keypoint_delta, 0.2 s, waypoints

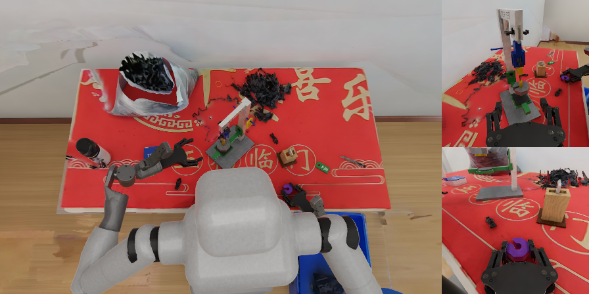R 280 1184 207, -63 21 75, 77 -1 64, 40. L -95 977 315, 86 24 44, 46 -1 -89, 72. Camera 1200, 0 95 32, 100 0 0

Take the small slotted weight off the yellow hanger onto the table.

R500501500529500525468501474 L501499499499501503497501502
